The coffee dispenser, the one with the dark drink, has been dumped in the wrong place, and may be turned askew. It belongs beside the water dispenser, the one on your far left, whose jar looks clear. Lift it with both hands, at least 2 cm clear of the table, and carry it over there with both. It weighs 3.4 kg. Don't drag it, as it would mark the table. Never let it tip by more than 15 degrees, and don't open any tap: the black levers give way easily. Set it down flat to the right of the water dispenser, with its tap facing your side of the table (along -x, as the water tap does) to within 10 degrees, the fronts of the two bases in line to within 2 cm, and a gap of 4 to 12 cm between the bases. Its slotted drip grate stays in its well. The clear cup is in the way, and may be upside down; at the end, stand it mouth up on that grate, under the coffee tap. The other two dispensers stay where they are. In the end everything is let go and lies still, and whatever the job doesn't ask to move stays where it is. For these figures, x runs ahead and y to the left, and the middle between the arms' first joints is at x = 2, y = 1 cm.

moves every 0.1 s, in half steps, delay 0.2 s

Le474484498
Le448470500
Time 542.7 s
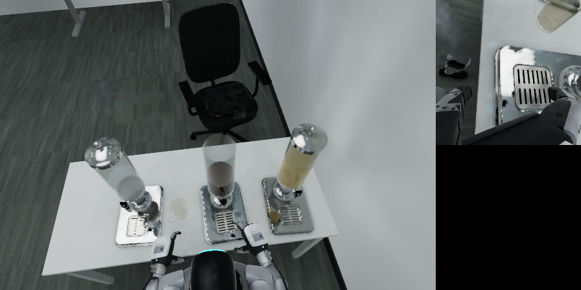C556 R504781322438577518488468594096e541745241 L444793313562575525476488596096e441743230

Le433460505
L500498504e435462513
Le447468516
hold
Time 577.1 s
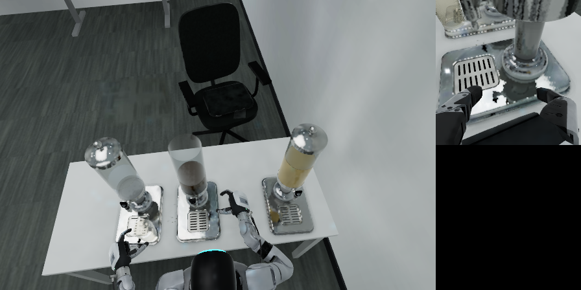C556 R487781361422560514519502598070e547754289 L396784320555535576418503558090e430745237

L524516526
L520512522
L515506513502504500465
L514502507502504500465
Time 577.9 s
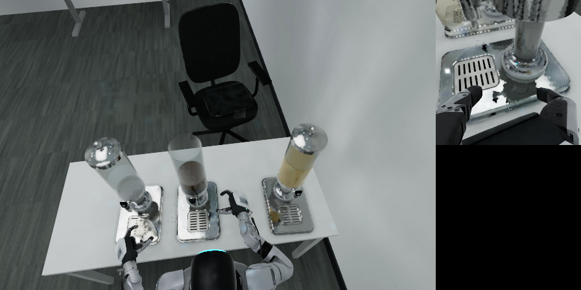C556 R487781361422560514519502598070e547754289 L400788325555535576419503558081e430748240

L508500505
L508490505
L508478503
L514460499
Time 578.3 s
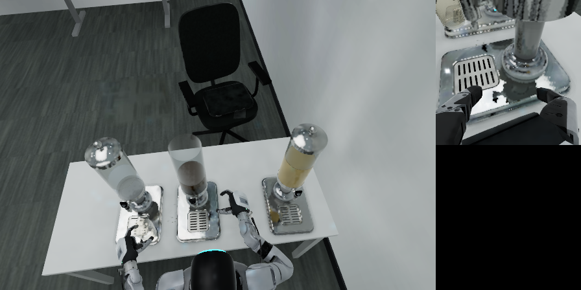C556 R487781361422560514519502598070e547754289 L400788326555535576419502558081e430748240

L514444499
L508444503
L504452504506500500490
L498470504
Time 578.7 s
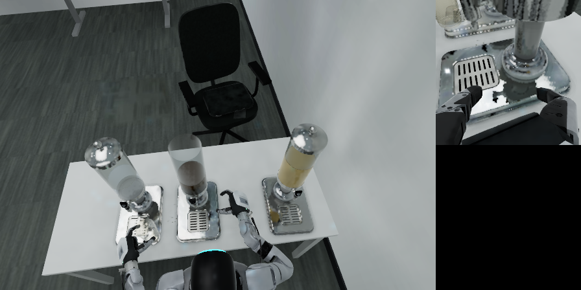C556 R487781361422560514519502598070e547754289 L404783325556536574419504559081e431746237

L494482502
L494488502
L494490502
L494490502
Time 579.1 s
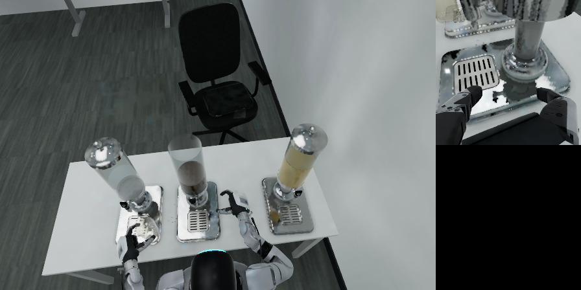C556 R487781361422560514519502598070e547754289 L404780325557535575419504559081e431745236

L494490502
L496490502
L498492502
L498496502
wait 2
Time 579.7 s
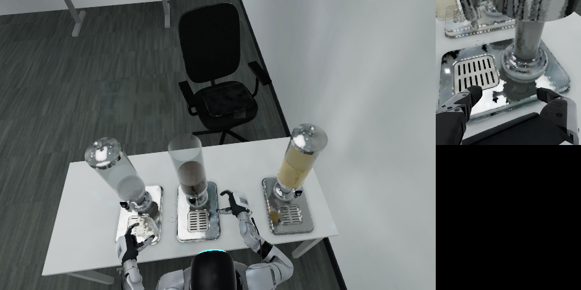C556 R487781361422560514519502598070e547754289 L404779325556535575419503559081e431745236

hold
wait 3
L528502504502506500490
L556504508502514502490
L581508510502520500490
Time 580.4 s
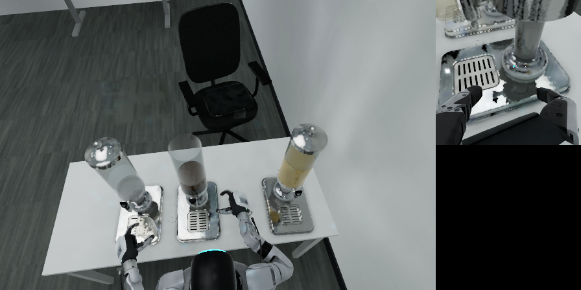C556 R487781361422560514519502598070e547754289 L404779325556535575419503559081e431745236

L591512511500524500490
L594514509500524500490
L570512505500518500490
L570512505500518500490
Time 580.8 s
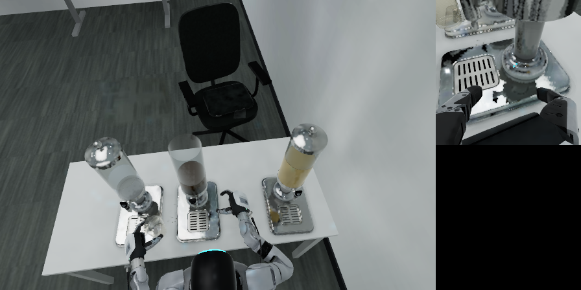C556 R487781361422560514519502598070e547754289 L415779327563534570426501567081e432745235

L578512508500520498490
L594512509500524498490
L574508507502518498490
L576506508502520498490
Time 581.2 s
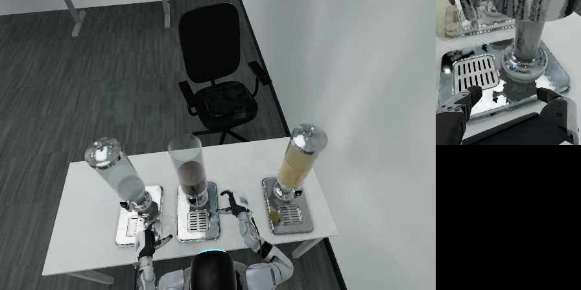C556 R487781361422560514519502598070e547754289 L426781328570534562433501574081e433746235

L580508508502520498490
L586508508500522498490
L570506505500518498490
L560506504500514498490
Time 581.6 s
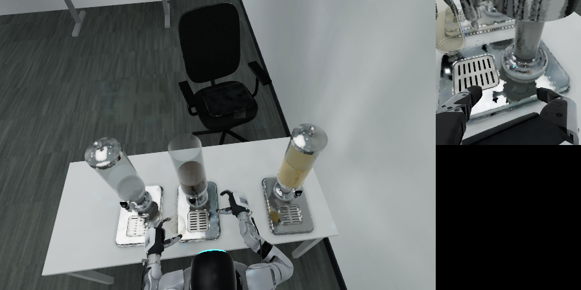C556 R487781361422560514519502598070e547754289 L437782330576534555441500581081e434747236

L554506502500512498490
L552504502500512496490
L546502503500510496490
L540502503500508496490
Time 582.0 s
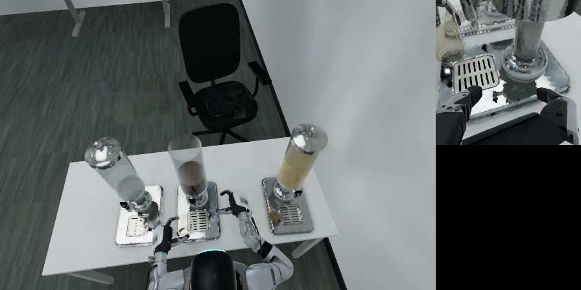C556 R487781361422560514519502598070e547754289 L445783331580534549447500585081e434749238

L536502501500508498490
L536502501500508498490
L536500501500508498490
L536500501500508496490
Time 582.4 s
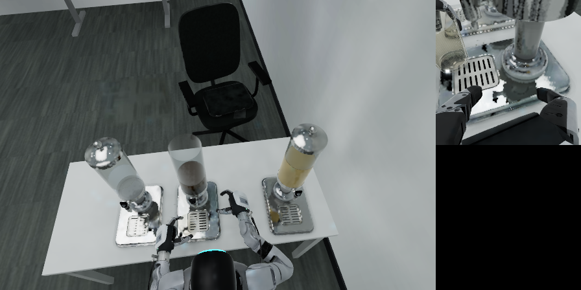C556 R487781361422560514519502598070e547754289 L449784331582534547450500587081e435750239

L532500500500506496490
L526498500500506496490
L522500500
L520500499
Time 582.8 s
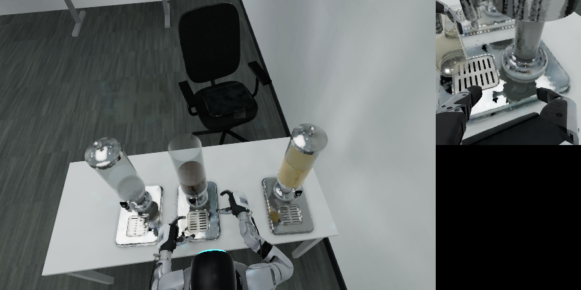C556 R487781361422560514519502598070e547754289 L451784332583534545452499588081e435750239

L520500499
L520500497
L514500497
L510498499
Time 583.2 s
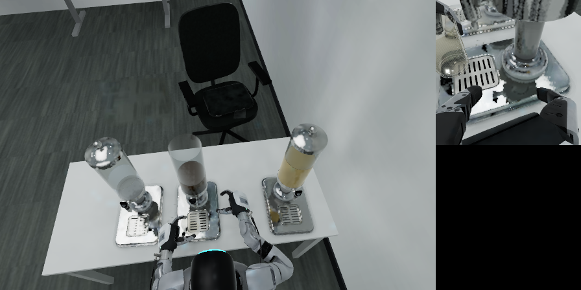C556 R487781361422560514519502598070e547754289 L452784332583534544453500588081e435750239

L506498500
L504498500
hold
hold
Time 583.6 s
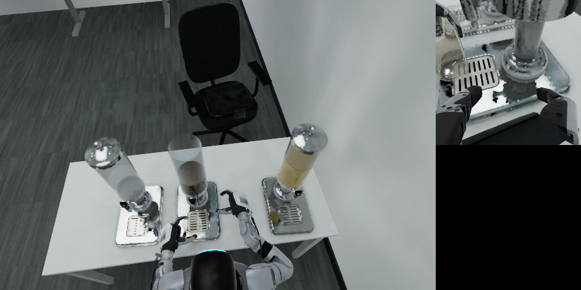C556 R487781361422560514519502598070e547754289 L454784332584533543454500589081e435751240

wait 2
L507506515
L516514529
L513516541
L505518536494498502490
L500516530494498502490
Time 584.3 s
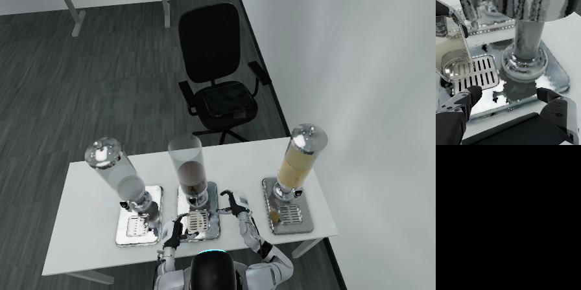C556 R487781361422560514519502598070e547754289 L456784336584532543455499589081e436753242

L498514522
L499514520
L499512518
L499510516
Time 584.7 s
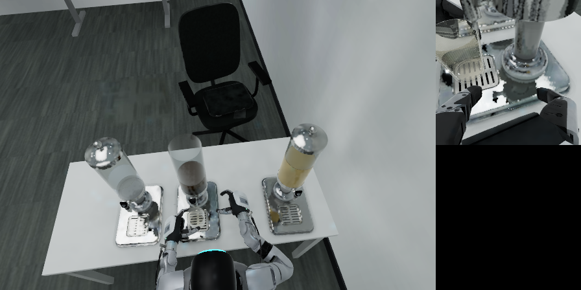C556 R487781361422560514519502598070e547754289 L457785341584533543454500589081e436756248

L499508512
L497514508
L500518504
L500516502
